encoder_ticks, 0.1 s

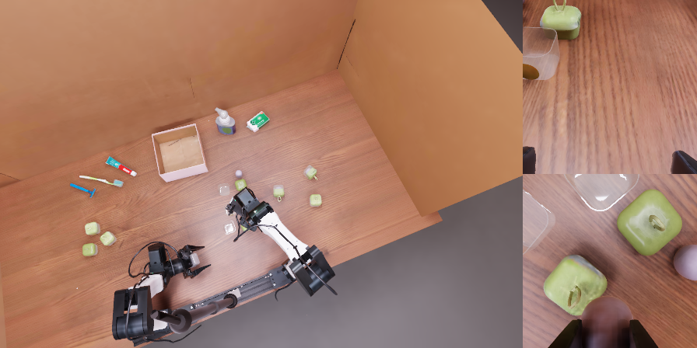R joints 18 77 49 -47 -4 -25, 248 -161 105, 21 13 -97, 67 -74 5, 23. L joints -13 93 16 14 62 60, 174 55 51, 0 -91 -41, -100 0 1, 69. Camera 3 -113 1429, 28 -11 -95, -37 -93 0
2255,2928,2601,1508,2008,1764,23,1900,3109,2228,2204,2756,2728,69

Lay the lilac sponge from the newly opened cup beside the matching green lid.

2190,2900,2568,1505,1987,1673,21,1900,3109,2228,2204,2756,2728,70
